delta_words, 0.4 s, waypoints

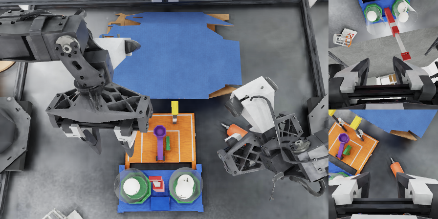R 141 607 136, -21 90 37, 86 0 51, 42. L -97 496 89, 10 87 -49, 98 -17 -10, 49. Camera 781, -2 95 30, 100 2 0

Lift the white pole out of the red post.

R right 0 tipaway 0 close 1 L right 15 up 29 away 7 tipnear 15 ccw 4 tipleft 8 close 9
